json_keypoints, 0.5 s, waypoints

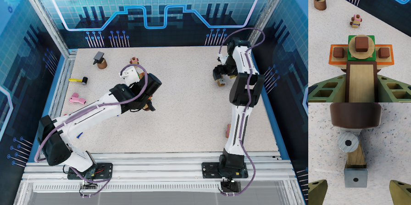R 484 -377 58, 4 -1 -100, 17 -99 2, 75. L 315 72 248, 80 6 -59, 31 -89 33, 31. Camera -165 -2 933, 49 1 -87, -1 -100 -2
{"right": {"points": [478.9, -375.9, 177.6, 476.1, -330.2, 56.9, 492.3, -424.1, 58.6]}, "left": {"points": [219.2, 65.4, 319.1, 323.4, 49.8, 256.2, 307.4, 95.2, 239.2]}}

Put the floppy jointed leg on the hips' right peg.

{"right": {"points": [478.5, -375.0, 152.4, 474.8, -327.6, 32.4, 489.5, -421.4, 32.6]}, "left": {"points": [220.3, 67.1, 323.5, 326.2, 62.7, 264.2, 313.8, 96.0, 251.6]}}
